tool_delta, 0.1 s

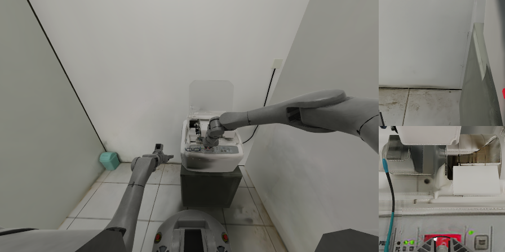R 146 566 637, 2 87 49, 100 -1 -3, 11. L -190 647 624, 2 66 75, 100 -2 -1, 119. Base. Camera 1452, 0 51 86, 100 -1 0

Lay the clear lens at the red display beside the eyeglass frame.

R503499499500500500495 L500500500 B500500500
